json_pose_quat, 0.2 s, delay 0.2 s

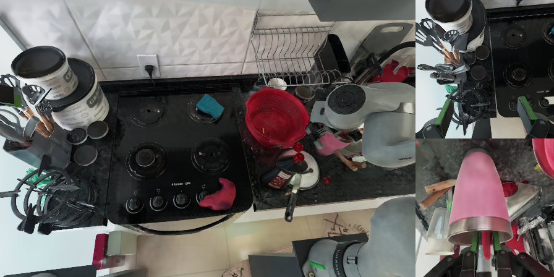R 410 -566 176, 22 -60 -77, 95 31 2, 23. L 352 333 469, 49 0 -87, -3 -100 -1, 91. Camera 75 -15 790, 47 -9 -88, -10 -99 5
{"right": {"position": [0.410, -0.566, 0.176], "rotation": [0.280, 0.554, 0.761, -0.189], "gripper": 0.023}, "left": {"position": [0.352, 0.333, 0.469], "rotation": [0.003, -0.968, 0.018, -0.251], "gripper": 0.091}}

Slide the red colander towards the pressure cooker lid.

{"right": {"position": [0.404, -0.528, 0.249], "rotation": [0.318, 0.548, 0.746, -0.205], "gripper": 0.038}}
